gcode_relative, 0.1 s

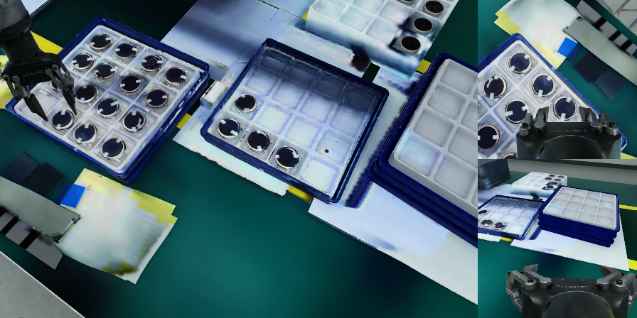R 297 -350 165, 78 19 -60, 26 -97 3, 102. L 333 370 70, -18 -20 -96, -74 67 0, 52. Camera 198 -114 650, 37 23 -90, 54 -84 0

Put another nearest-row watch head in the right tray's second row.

T2 G91 G1 X0.0 Y0.0 Z-3.1 A0.0 B0.0 C0.0 S51.9
